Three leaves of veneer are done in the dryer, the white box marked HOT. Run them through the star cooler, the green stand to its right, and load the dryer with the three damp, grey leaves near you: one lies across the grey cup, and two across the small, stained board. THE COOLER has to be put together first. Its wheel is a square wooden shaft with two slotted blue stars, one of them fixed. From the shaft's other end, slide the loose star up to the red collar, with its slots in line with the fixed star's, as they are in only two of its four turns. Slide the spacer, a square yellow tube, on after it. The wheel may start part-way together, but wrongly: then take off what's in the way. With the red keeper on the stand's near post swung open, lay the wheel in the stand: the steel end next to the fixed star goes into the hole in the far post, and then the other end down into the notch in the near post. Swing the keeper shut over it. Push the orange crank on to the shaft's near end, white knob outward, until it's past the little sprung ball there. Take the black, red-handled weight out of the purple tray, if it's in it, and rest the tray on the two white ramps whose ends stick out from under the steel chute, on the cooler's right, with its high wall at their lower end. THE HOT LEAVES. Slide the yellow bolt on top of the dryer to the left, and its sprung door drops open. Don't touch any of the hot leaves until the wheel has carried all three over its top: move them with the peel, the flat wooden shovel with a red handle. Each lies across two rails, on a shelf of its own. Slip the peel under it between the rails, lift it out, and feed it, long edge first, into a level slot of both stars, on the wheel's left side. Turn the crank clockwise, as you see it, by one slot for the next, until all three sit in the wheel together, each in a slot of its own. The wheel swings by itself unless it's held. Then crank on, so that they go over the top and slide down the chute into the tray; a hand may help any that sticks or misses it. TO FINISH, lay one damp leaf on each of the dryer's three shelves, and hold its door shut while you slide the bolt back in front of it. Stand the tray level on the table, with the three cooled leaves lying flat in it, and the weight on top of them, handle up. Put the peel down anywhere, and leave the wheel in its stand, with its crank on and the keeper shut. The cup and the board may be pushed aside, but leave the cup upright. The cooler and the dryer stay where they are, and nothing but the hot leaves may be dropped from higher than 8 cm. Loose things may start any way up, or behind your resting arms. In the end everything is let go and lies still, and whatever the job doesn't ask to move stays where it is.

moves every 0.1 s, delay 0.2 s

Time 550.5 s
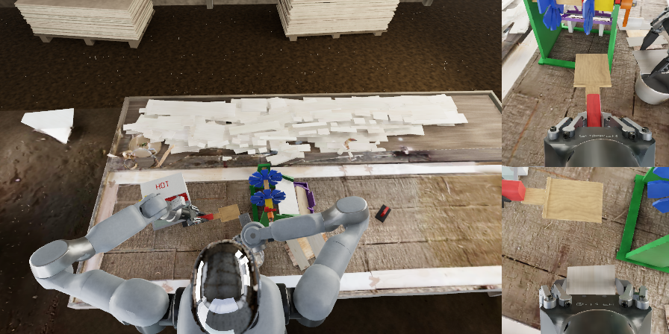C556 R491816362489595531594500534076e588725351 L451806379560577520530502405022e347718304

R478496532501498500490 L506518466500494497490
R477501531500497500490e478491513 L505518465500494498490
R478502532e478491513 L504510478499497499490
R481503531501499499490 L502503489
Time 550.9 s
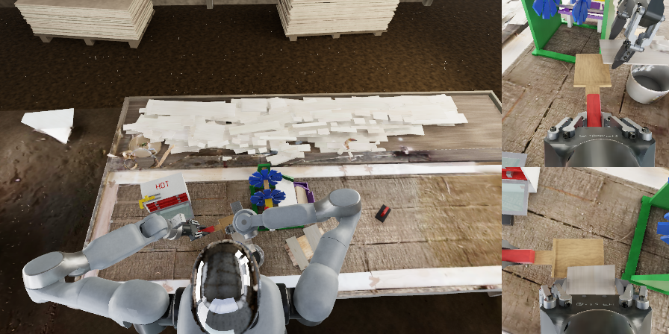C556 R483812373487595530593500538076e581721356 L453814367560575527539501408022e345719296

R484505525500498499490
R487504520
R491506516
R493509510
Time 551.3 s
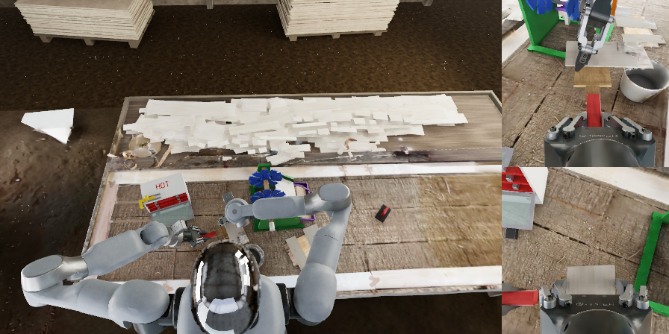C556 R475813383487595530591500541076e573719360 L454815363561575527540500409022e344718294

R496510507500499500490
R498509505
R499507505
R499507503
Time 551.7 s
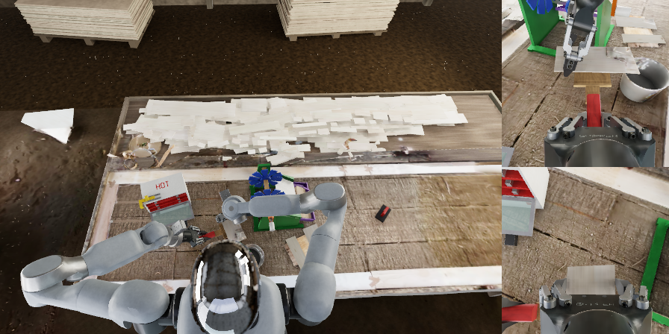C556 R472816386486595530591500542076e570720361 L453815363561575527541500409022e344718294

R500507502e497498501
R501507500e498498501
R502506501
R501505502
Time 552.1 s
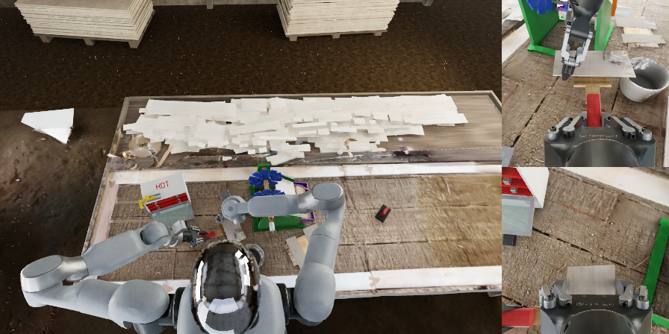C556 R472819387486595529591500542076e569721362 L453815363561575527540500409022e344718294

R501504501500500500523
R500502501500500500523
R501501501500500500520
R501501501500500500507
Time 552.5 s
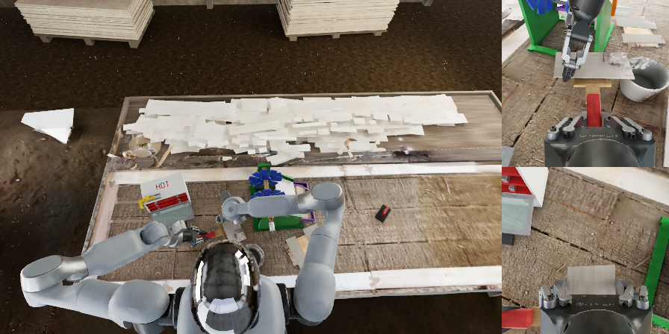C556 R472820387486595530591500542084e569721362 L453815363560575527540500409022e344718294

hold
R502501501
R502501501
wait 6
R503486495
R506472490
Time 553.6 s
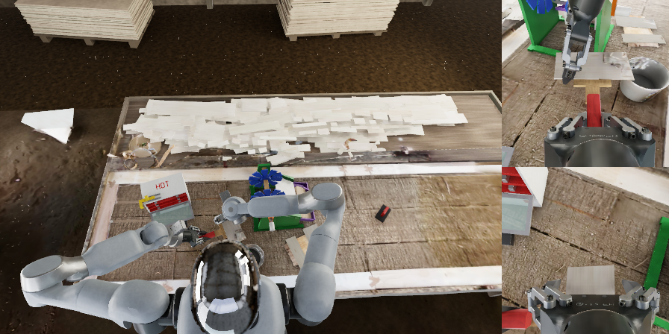C556 R472820387486595529591500542097e570720362 L453815363560575527540500409022e344718294

R504469492
R511480486498499501500
R520489477496498500500
R525491474496498500500
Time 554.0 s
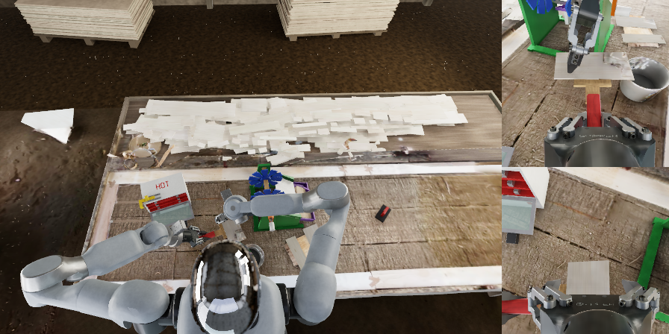C556 R475812384486595529591501542097e573717360 L453815363560575527540500409022e344718294

R525493473496498501500 L495500501500494500490
R526496472496498501500 L490500501500489500490
R526498471495497500500 L487501499500488500490
R516498481497498500500 L492501498500493500490
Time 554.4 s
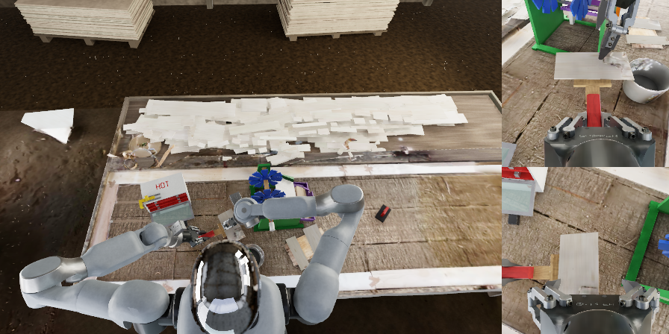C556 R484809374485596523590504544097e583714356 L452815364559575530546500411022e344718292

R517498483497499500500 L492501498500493500490
R521498477496498500500 L490500501500490500490
R527498473495497500500 L488502499500489500490
R517498481497498501500 L493501498500493500490
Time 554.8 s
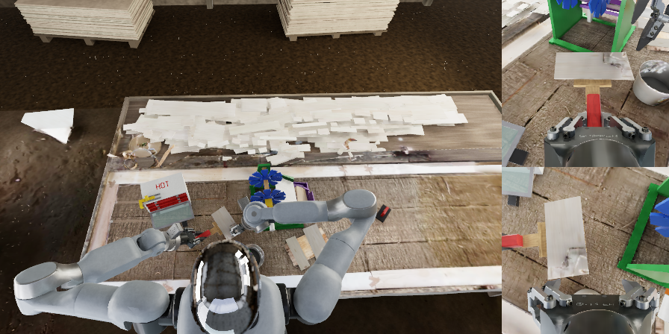C556 R493809366484597517589506546097e592713350 L448815365554575538557500418022e343716288

R518498483498499500500 L492501498499492500490
R524498480497499500500e520488480 L490500500500490500490
R529498476497499500500e524486475 L488501499500489500490
R520498486 L493501498500493500490
